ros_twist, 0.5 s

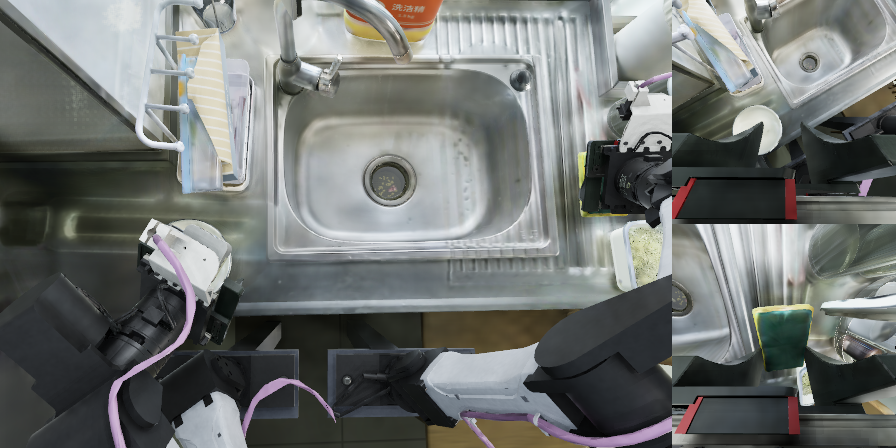R 284 -446 51, 41 -19 -89, -1 -98 20, 61. L 157 122 156, 68 -39 -62, -50 -87 0, 59. Camera 141 0 698, 13 -5 -99, 0 -100 5

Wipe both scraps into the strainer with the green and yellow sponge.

right_twist: {linear: {x: 0.004, y: 0.001, z: -0.034}, angular: {x: 0.04, y: -0.05, z: 0.10}}
right_gripper: {position: 0.048}
left_twist: {linear: {x: 0.000, y: 0.000, z: 0.000}, angular: {x: 0.00, y: 0.00, z: 0.00}}
left_gripper: {position: 0.060}
